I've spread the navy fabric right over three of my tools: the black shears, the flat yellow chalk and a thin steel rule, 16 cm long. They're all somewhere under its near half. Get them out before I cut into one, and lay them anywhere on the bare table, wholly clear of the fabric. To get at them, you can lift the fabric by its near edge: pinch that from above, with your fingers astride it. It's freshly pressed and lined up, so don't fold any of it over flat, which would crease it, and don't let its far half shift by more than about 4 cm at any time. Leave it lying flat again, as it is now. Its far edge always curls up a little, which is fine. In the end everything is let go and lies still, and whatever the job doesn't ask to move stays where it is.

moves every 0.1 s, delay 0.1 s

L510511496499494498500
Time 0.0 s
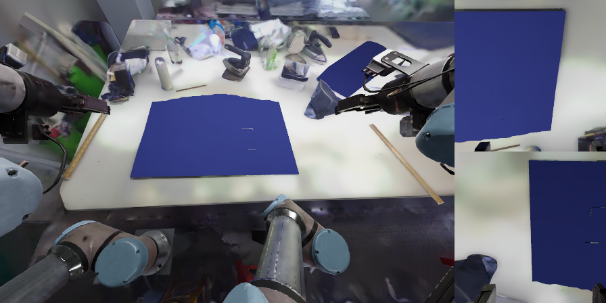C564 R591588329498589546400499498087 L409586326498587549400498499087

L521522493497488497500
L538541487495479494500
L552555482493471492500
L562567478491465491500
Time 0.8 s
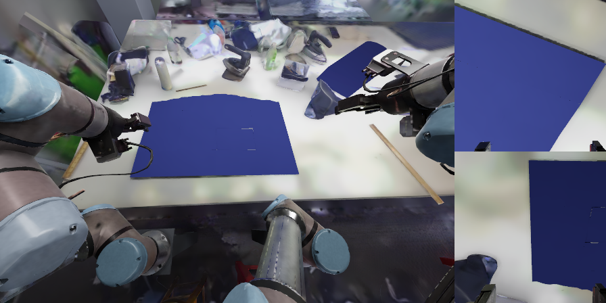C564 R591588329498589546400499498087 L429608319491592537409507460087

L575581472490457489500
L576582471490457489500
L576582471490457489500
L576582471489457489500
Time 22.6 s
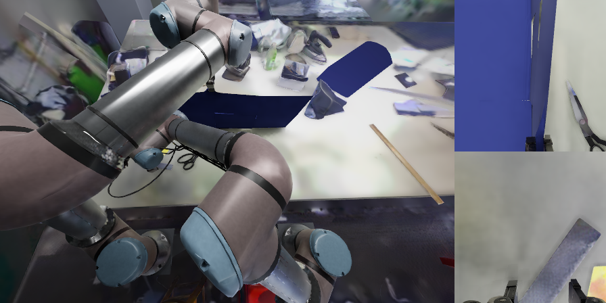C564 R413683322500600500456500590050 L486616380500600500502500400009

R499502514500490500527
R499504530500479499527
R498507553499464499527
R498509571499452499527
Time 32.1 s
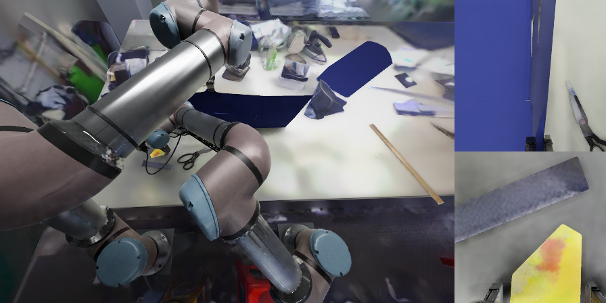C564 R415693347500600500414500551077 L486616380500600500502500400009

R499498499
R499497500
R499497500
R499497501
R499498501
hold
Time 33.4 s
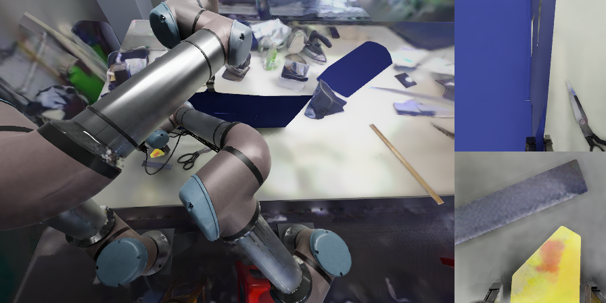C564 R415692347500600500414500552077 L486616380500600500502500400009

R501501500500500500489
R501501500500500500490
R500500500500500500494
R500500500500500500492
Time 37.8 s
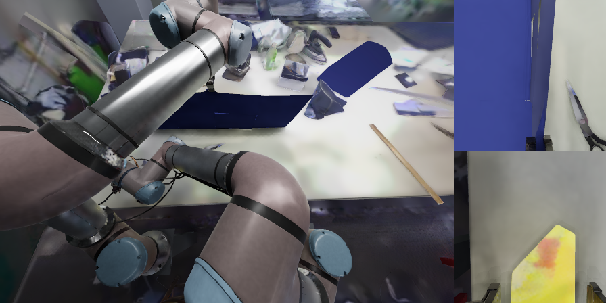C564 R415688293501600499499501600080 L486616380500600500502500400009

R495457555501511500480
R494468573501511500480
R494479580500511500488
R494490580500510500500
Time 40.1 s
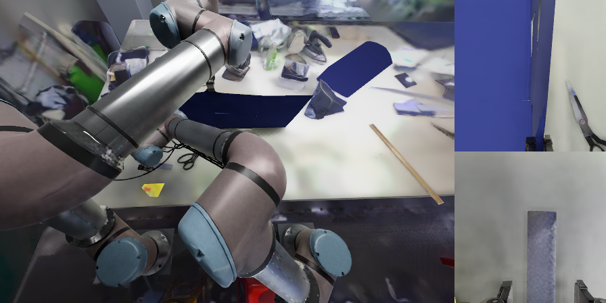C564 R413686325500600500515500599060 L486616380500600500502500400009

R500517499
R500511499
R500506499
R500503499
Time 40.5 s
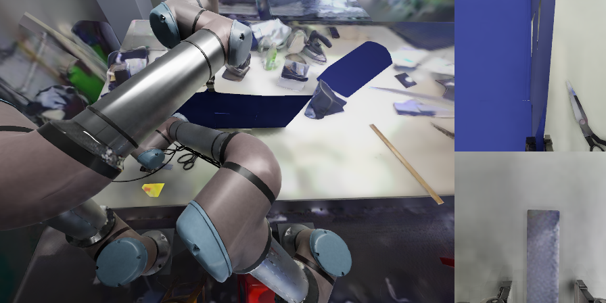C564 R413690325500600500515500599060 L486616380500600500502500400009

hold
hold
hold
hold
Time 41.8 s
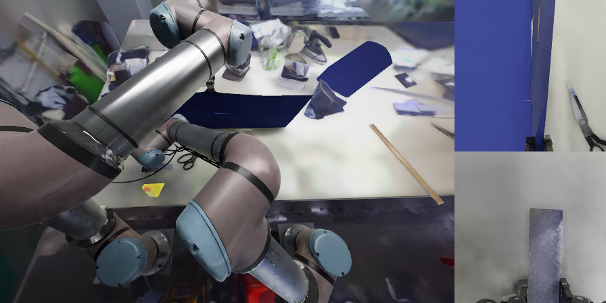C564 R413691324501600500514500599030 L486616380500600500502500400009

R500500500500500500489
R500501500500500500489
R500501500500500500489
hold
R505488496
R509474493
R529471478
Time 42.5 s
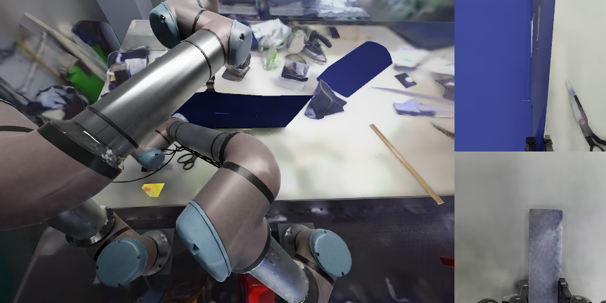C564 R413690324500600500514500599029 L486616380500600500502500400009

R547470465500499500490
R565479452
R577487444500498500490
R583493440
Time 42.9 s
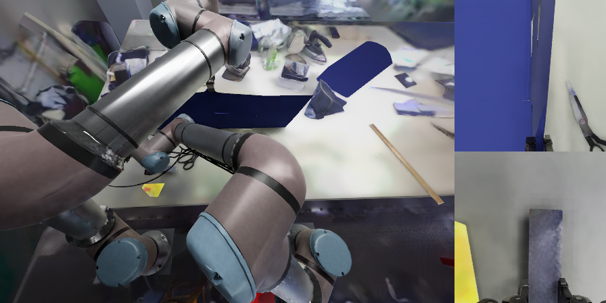C564 R422684317501600500513500599029 L486616380500600500502500400009

R586497437
R579501443500498500490
R571504448
R555510460
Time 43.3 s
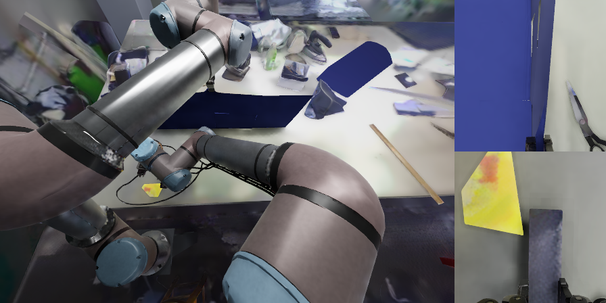C564 R441683303501600500512500599029 L486616380500600500502500400009

R542515469
R529519479
R520521485
R513516491
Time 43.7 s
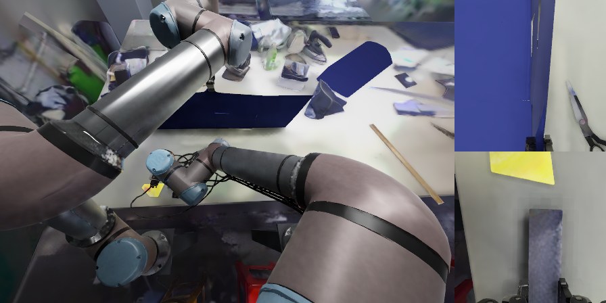C564 R452686294501600499511500599029 L486616380500600500502500400009

R508511495
R504507497
R503504498
R501502499
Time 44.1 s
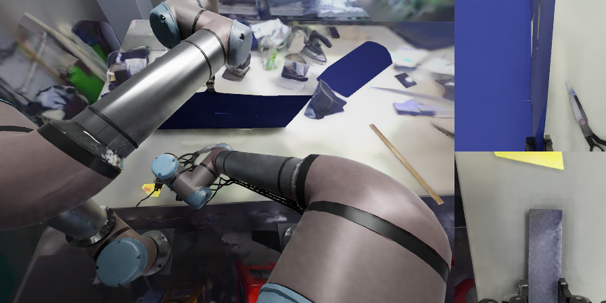C564 R455689293501600500511500599029 L486616380500600500502500400009

hold
hold
hold
hold
R500499500500500500518
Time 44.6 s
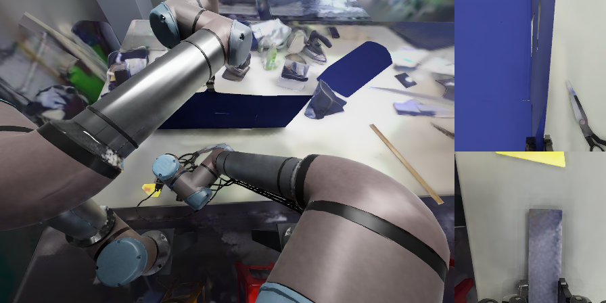C564 R455690293501600500511500599029 L486616380500600500502500400009

R500499500500500500518
R500483502500495500518
R500467503500489501518
R505457526500479501530
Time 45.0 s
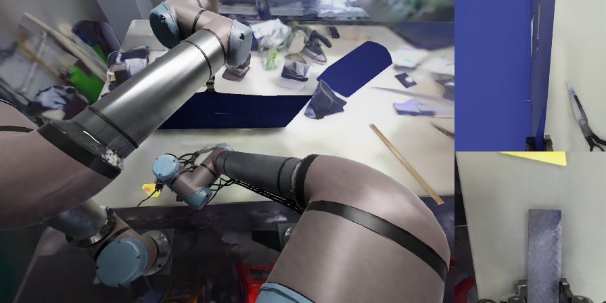C564 R455689292501600499510501599039 L486616380500600500502500400009

R509452548500471501516
R515464573500467501515
R519476592500465501515
R522488603500465501507
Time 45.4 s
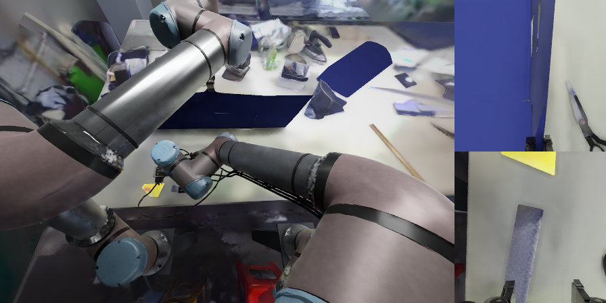C564 R457679302500600499489501599058 L486616380500600500502500400009

R524498610500465500500
R523512601500468500500
R521523591500470500500
R516531566501478500500
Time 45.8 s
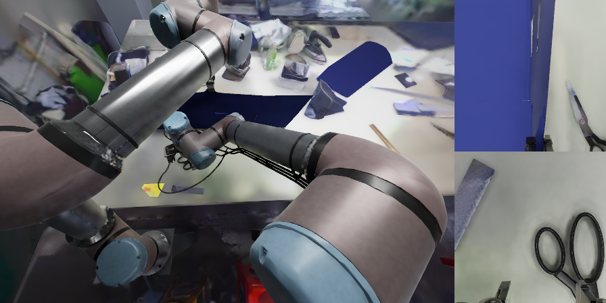C564 R462678327500600499461501592062 L486616380500600500502500400009

R511534545501486500500
R506527526501492500500
R503519514500496500500
R501511507
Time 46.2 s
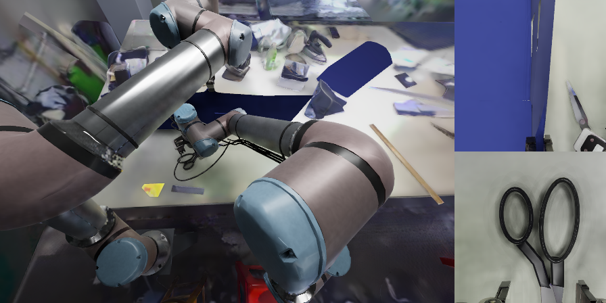C564 R465685339500600500449500586062 L486616380500600500502500400009

R501505504
R500502502
hold
hold
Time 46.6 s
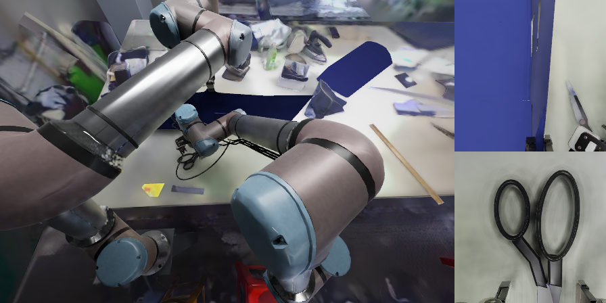C564 R466687340500600499447501585062 L486616380500600500502500400009

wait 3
R499503501501499500500
R498507502501497500500
R498510502501496500500
R498511502500495500500
R498509501500496500460
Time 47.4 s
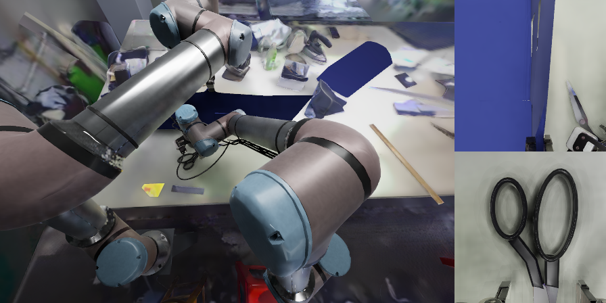C564 R465688341500600500446500584062 L486616380500600500502500400009

R499506500500497500460
R499504500500498500460
hold
R500501500500500500460
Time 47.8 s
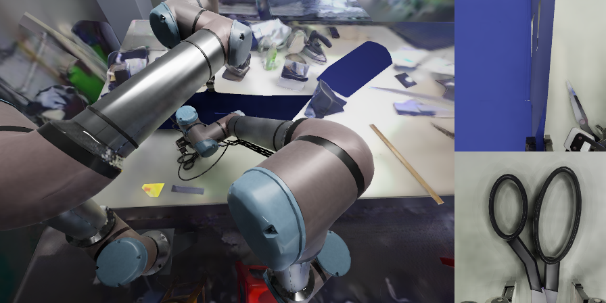C564 R465690342500600500444500583046 L486616380500600500502500400009

R500501499500500500461
R500500499500500500468
R500500499500500500468
R503485499500497500468
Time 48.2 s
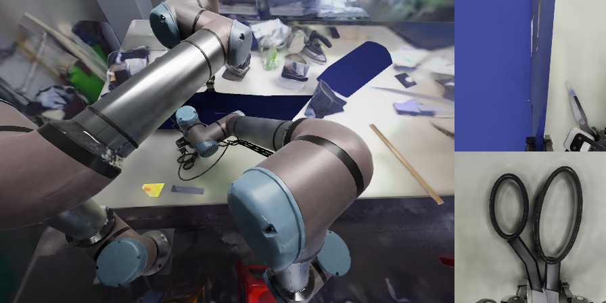C564 R465690342500600500443500582031 L486616380500600500502500400009

R506471499500494500490
R529463497500488500490
R550458497500483500490
R574468496500480500490
R591478494500478500490
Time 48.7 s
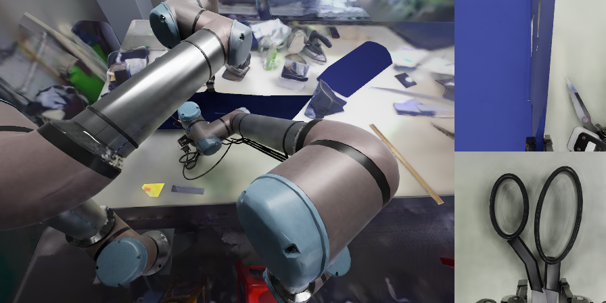C564 R471683341500600500437500577031 L486616380500600500502500400009

R601487493500478500490
R607492492500477500490
R609495492500477500490
R611496491500477500490
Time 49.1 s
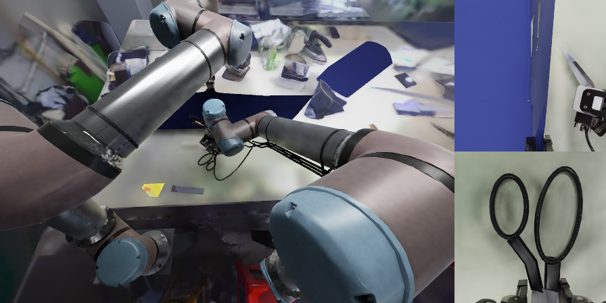C564 R494679339500600500423501564031 L486616380500600500502500400009

R611497491501478500490
R612497491501478500490
R612498491501478500490
R612498491500478500490
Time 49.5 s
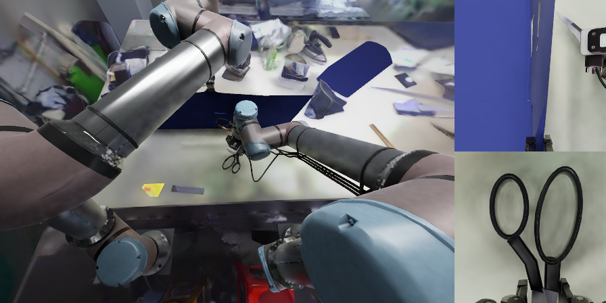C564 R520679337500600500413500549031 L486616380500600500502500400009

R611498491500477500490
R611498491500477500490
R611498491500477500490
R612498491500477500490
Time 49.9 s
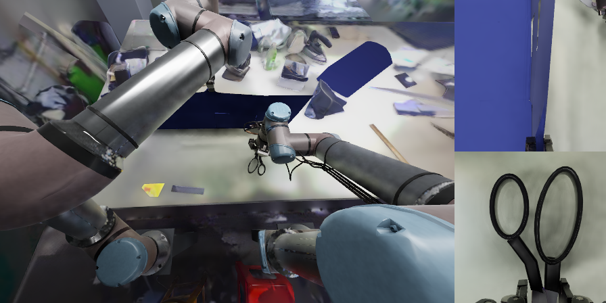C564 R547678335500600500405500531031 L486616380500600500502500400009

R612498491500478500490
R612498491500478500490
R612498491500478500490
R612498490500477500490
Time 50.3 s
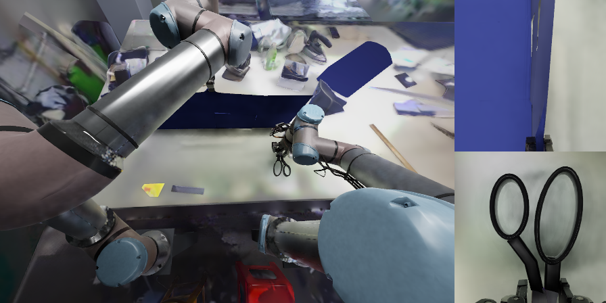C564 R574678333500600500401500513031 L486616380500600500502500400009

R607498491500478500490
R601499491500479500490
R583504492501483500490
R567510494500487500490
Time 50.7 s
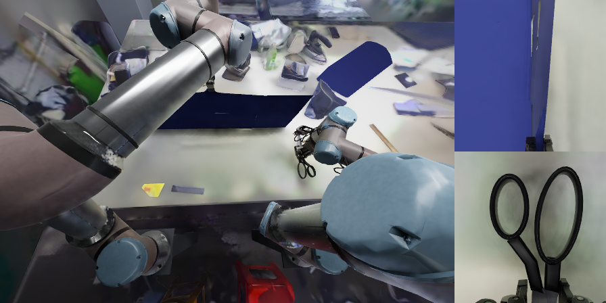C564 R599678331500600500400500495032 L486616380500600500502500400009

R548517496501492500490
R534522498500495500490
R523524499
R516526499
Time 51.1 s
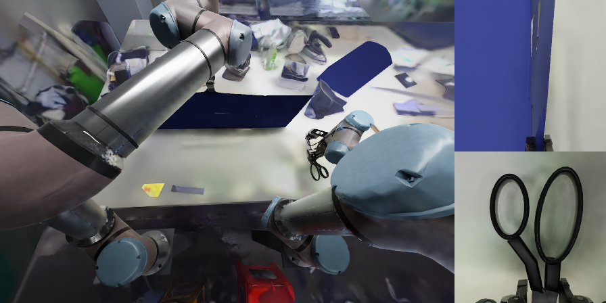C564 R613682330500600500401500486032 L486616380500600500502500400009

R510520499
R506513499
R504507499
R502503499
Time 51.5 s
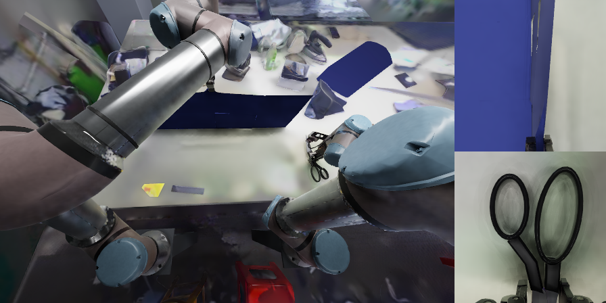C564 R615687330500600500401500485032 L486616380500600500502500400009

R502501499
hold
hold
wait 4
R499504501 L501504486
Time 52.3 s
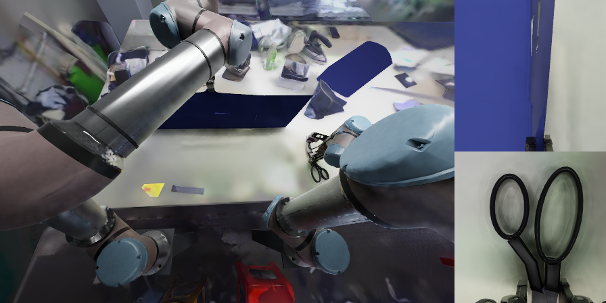C564 R616687329500600500401500485032 L486616380500600500502500400009

R499507501 L501508471
R499507501500500500518 L502517452
R499506500500500500518 L502523437
R499491500500500500518 L502531428
